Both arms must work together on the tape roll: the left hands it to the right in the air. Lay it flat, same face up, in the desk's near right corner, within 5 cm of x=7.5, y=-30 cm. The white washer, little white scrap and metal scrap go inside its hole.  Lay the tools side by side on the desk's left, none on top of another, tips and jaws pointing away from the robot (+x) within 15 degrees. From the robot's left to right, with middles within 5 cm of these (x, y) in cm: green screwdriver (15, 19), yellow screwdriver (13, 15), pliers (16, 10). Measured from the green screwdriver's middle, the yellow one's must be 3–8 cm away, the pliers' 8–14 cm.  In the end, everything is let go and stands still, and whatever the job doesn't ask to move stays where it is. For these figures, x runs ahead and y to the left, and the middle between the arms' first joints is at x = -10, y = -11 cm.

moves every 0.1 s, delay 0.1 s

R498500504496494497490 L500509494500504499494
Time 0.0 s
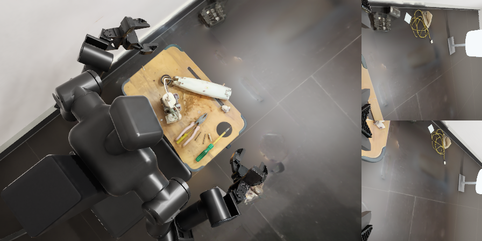C583 R580811251547559565580502440082e486796175 L475805381577554534540501408083e390801298

R496501508492488494490 L500519488500508498494
R494503510490485494491 L498527484499509498494
R493504510489484494495 L498527484499509498500e475488485
R494503510489484493500 L498526484498509498500e471485493
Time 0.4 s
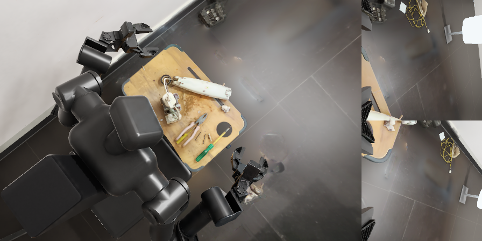C583 R579811255542562566588489454073e492791168 L476811376582551526530501404077e387799292

R494503510490485494500 L496527485499509499500
R494503510490485494500 L497526486500509499500
R495503510490485493500 L498526484499510498500e478487503
R494504510490485494500 L499525483499510498500e475485509
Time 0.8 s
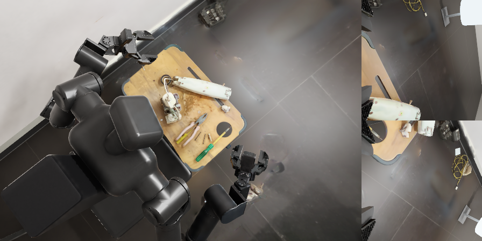C583 R577811259534568565594475477072e503783160 L476820371586549515517500401076e378794289

R493504510489485494500 L498527483499509499500
R495502510489485493500 L499526483499510498500
R495501511490485493500 L500526483499510498500e488492513
R495502510490485493500 L500525484499509498500e487492516
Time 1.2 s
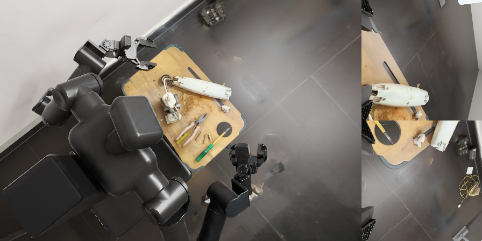C583 R575812263528574561593464502072e515773156 L476830364589546502503499400076e372791292

R495502510490485493500 L499526482499510499500
R495502510490485494500 L499526482499510498500
R496502509490485494500 L500524484500510498500
R497501509490485493500 L501524485500510498500
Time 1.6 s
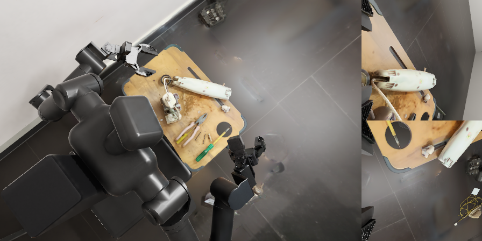C583 R573812267523579556588458524072e526764156 L476839359590543492491499400076e370789296

R496501510490485493500 L501524485500510498500e504503517
R496501509491486493500 L501522486500509498500e505503516
R497501507492488494500 L500518487499508498500
R498502506493490496500 L501515490499506498500
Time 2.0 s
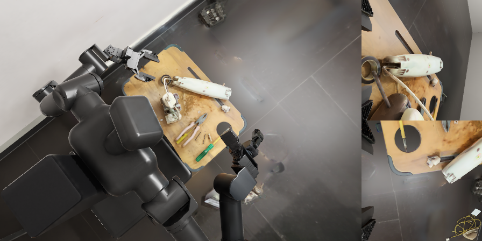C583 R571813271520585549574454549072e538752160 L476849352589540478477500403076e372791302

R500501504496495498500 L501508495500503499500
R500501503497496498500 L501506496500503500500
R499500502497496498500 L501507495500504499500
R498500503497496498500 L500508495500503499500
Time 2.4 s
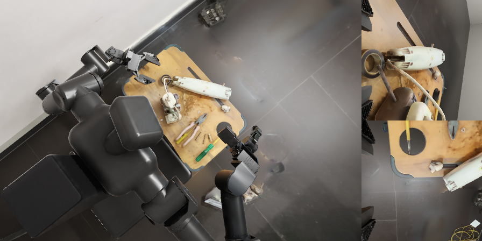C583 R570813272519587545568455558072e542751163 L476852350588538473471500404076e374792304

R499500503498496498500 L500507496500503500500
R499501503498496499500 L500505496
R500501502498497499500 L501504497500502500500
R500500502498497499500 L500505496500502499500
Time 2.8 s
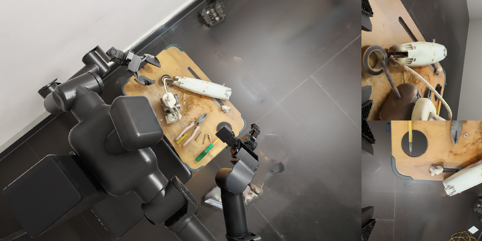C583 R570813273519588543563455563072e543751164 L476855348588538471468500405076e375793305

R499501502498497499500 L500505496500503499500
L500504497
hold
hold
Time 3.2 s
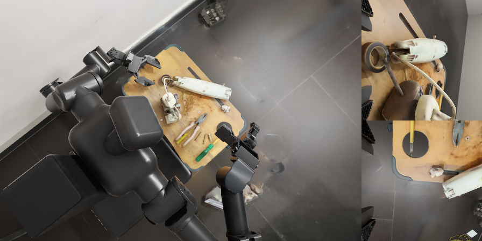C583 R569813274518589542561456566072e544752165 L476856347587537469466500406076e377794306

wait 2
L507506498
L513512496
L518513495
L518513494
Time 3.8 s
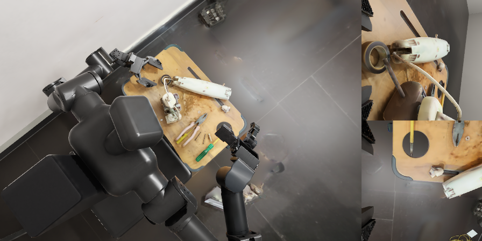C583 R569813274518589542561456566072e544752165 L478859346587538468465500406076e378795307

L517511495
L516510495
L510505497500499500464
L504501498500500500464
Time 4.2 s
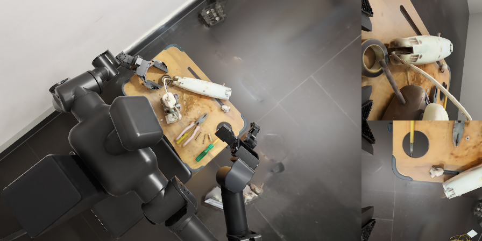C583 R569813274518589542561456566072e544752165 L484864344587538468465500406076e384797308

L501500500500500500468
L500500500500500500482
L500500500500500500485
L500500500500500500485
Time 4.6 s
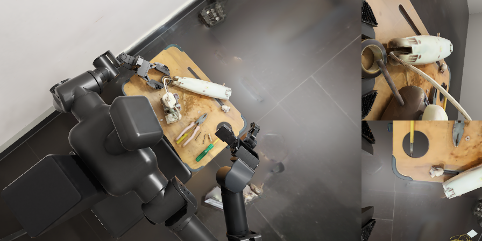C583 R569813274518589542561456566072e544752165 L485864344587538468466500406056e384797308

L500500500500500500485
L491498503
L482496507
L476495510
L476495510
L485498507
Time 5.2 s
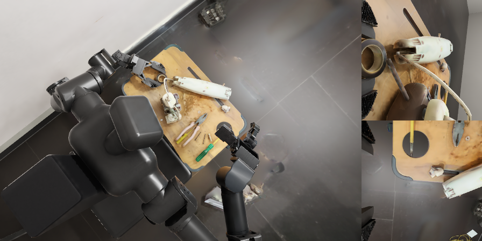C583 R569813274518589542561456566072e544752165 L479862346587537468465500406056e381796308

L485484507
L482467507
L486476507
L494492502
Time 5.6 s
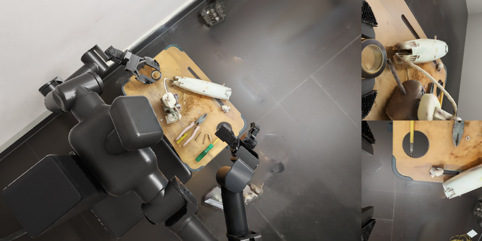C583 R569813274518589542561456566072e544752165 L473855349587537468465500406056e375793307

hold
hold
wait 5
R497500505500495499500 L510491504500501501490
R493501509499490499500 L521481508501502502490
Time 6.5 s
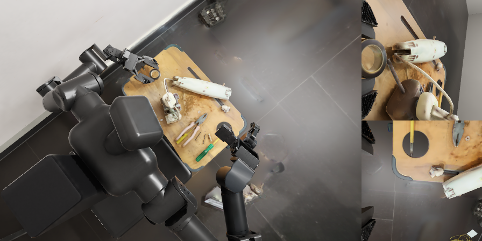C583 R569813274518589542560456567072e544752166 L472854349587538468466499406056e374792308

R492502511498488499500 L528474511503503502490
R496501508499492499500 L520482507502502501490
R496501507499493499500 L520483506502502501490
R494501509499490499500 L524481507501503503490
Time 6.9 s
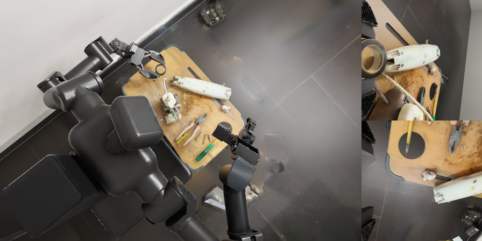C583 R566814278514589543549456575072e544753167 L480846352585541466463500407056e375791312

R492502511499488499500 L530474509503504502490
R496501507499493499500 L521482506502503501490
R494501509499491499500 L521484501502502502490
R490501513498486498500 L526483498502503503490
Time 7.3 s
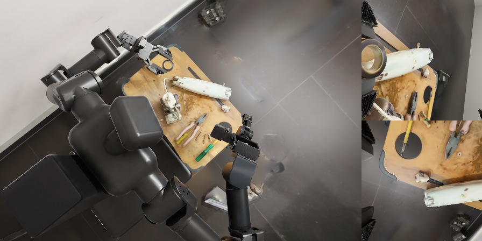C583 R563814281509590543537457582072e545756169 L489838355582544464460500408056e378792318

R493502511499488499500 L526482498502503501490
R492502513499487499500 L523488495502502502490
R490502516498484498500 L524491490502503503490
R488502519498481498500 L526490485502504502490
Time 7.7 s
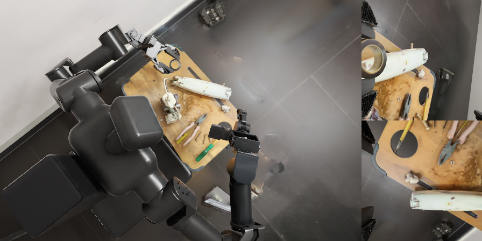C583 R559815287502591542519458589072e547759174 L499833353579548462457500410056e382793323

R489502518498481498500 L525493483502503502490
R490502518498482498500 L523496480502503502490
R489502518498482498500 L522497478502503502490
R489502518498481498500 L521499478502502502490
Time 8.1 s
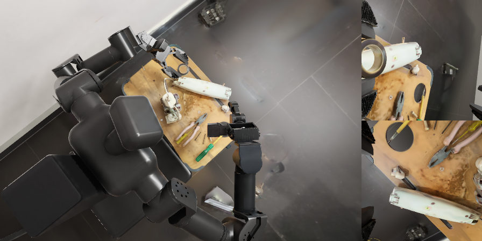C583 R554816293494592539495461592072e549764183 L507831348576551460454500411056e387794326

R489502518498481497500 L520499478502502502490
R489502518498482498500 L519499478501503501490
R489502518498482498500 L519498479501503501490
R489502518497481498500 L518499481501502502490
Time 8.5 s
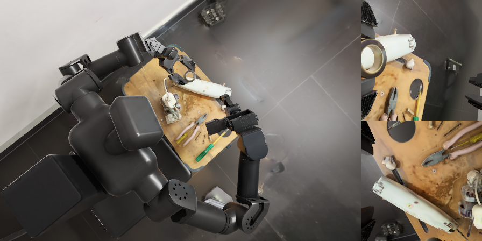C583 R548817301486593533466464587072e552767197 L515831338573555459451500413056e393796327

R489502518497481498500 L517499481
R489502519498482498500 L516499482501502501490e516506497
R489503518498482498500 L515500482501502501490
R489503516498481498500 L515498483501502501490
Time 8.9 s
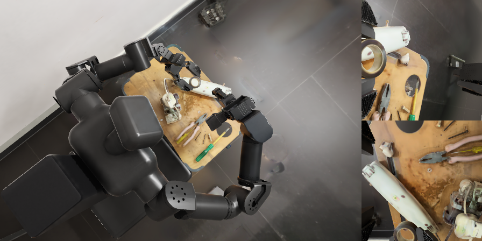C583 R543818308481595525442469575072e554767212 L521831331570557458449500414056e398798327

R491502515497481498500e505485538 L514499484501502501490
R492502513497482498500e504482537 L514498487502502501490
R494502511497482498500 L513499487
R490504512498489499500 L511499489
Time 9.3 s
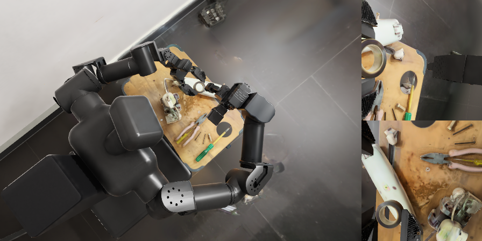C583 R539819313479596517424473559072e555763226 L525831326568559457447499415056e403799327

R489504513 L508499491501501500490
R488504511 L506500495
R493503506 L504499497
R493503504e501497502 L503500498
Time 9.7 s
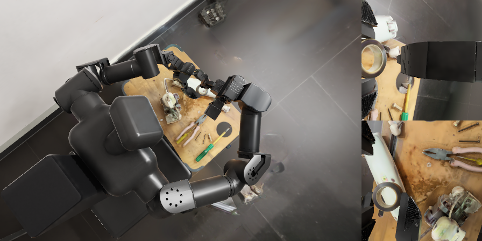C583 R534820318478597514418474552072e553761235 L529831323568559457446500416056e406799327

R493504504e501496501 L503500499
R494502504 L503500498
R494502504 L502500499500500501490
R494501504 L502500499
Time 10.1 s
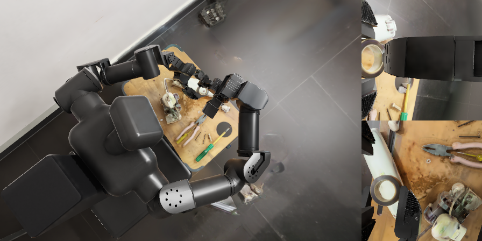C583 R532821320478597513419475552072e553761236 L529831322568560457446500416056e407799327

R494501504 L502500499
R494502504 L502501498
R493502503 L502501499
R496502501
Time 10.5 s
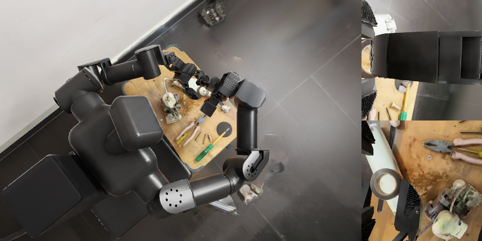C583 R530821322479597514419475552072e553761237 L530830322567560456446500416056e407799327

R497501501
R498501500
hold
hold
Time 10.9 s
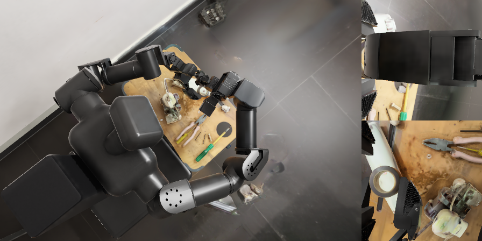C583 R529822322478597514419475552072e552761237 L530831321567560456446500416056e408799327

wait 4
R498508501
R496515502
R494516502
R495510501
R496508501
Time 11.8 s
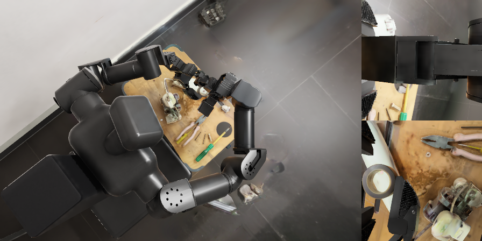C583 R528826322478597514419474552072e551764238 L530831322567560457446500416056e408799327

R497508501
R497508501
R498507501
R497506501
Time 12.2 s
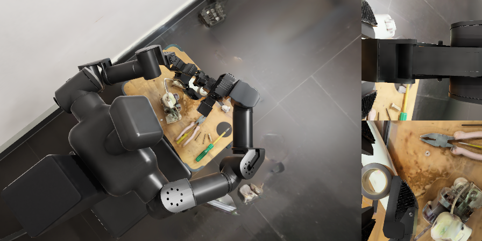C583 R527830323478597514419474553072e550765238 L530831322567560457446500416056e408799327

R497506501
R497506501
R498504500
R499502500500500500468
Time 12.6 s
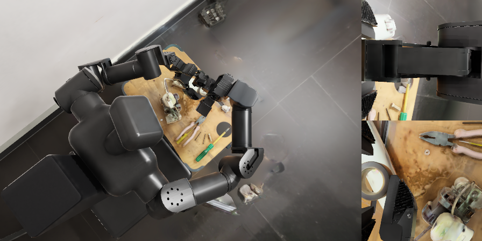C583 R527832323478597514419474553072e550766238 L530831322567560457446500416056e408799327

R499501500500500500468
R499500500500500500473
R500500500500500500486
R500500500500500500485
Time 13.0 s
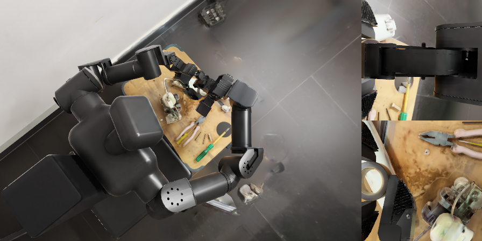C583 R526832323478597514419474553056e549766238 L530831321567560457446500416056e408799327

R500500500500500500485
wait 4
L500500500500500500515
L500500500500500500515
L500500500500500500513
L500500500500500500507
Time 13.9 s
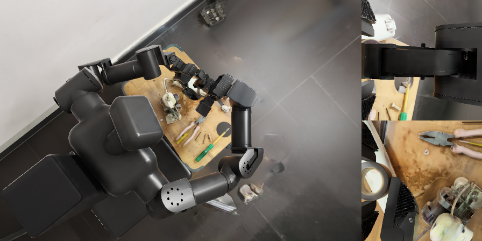C583 R526832323478597514419474553056e549766238 L530831321567560457446500416064e408799327

hold
hold
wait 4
R509499494
R519500487
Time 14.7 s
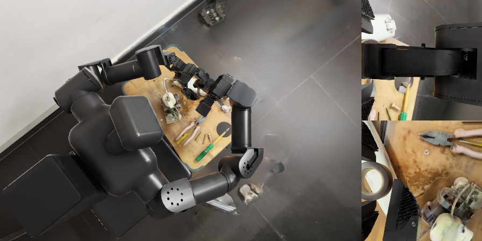C583 R527832322478597514419474552056e550766238 L530831321567560457446500416071e408799327

R524500483
R523500482
R520500480 L500500491505507500500
R518501478 L501500483509514501500
